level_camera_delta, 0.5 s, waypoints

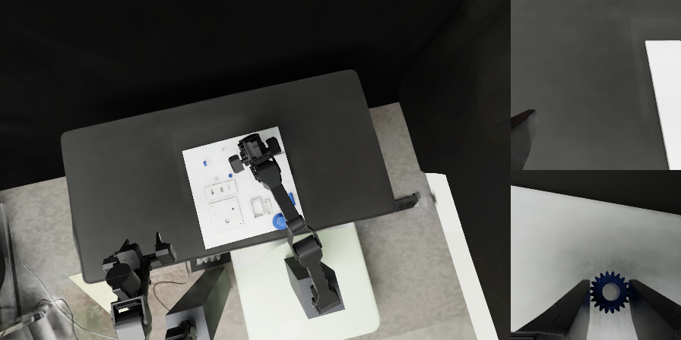R -19 1163 244, -24 85 48, 90 0 44, 20. L -328 935 -71, -18 65 74, 97 -1 24, 86. Camera 1203, 0 99 14, 100 0 0

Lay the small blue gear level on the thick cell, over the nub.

R554417361499498499498 L500500500500500500501
